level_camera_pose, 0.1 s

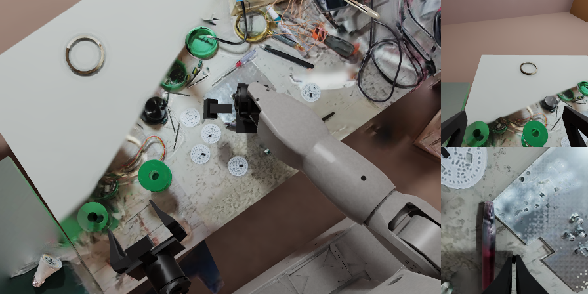R 75 1465 224, 1 100 -1, 2 1 100, 4. L -152 1169 -12, -52 35 78, 82 -3 56, 90. Camera 1485, 1 99 10, 100 -1 0
R519866306501600499502501600004 L462792247448535578582497556090

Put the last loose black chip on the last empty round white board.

R516859306501600499487501599001 L462792247448535578582497557089
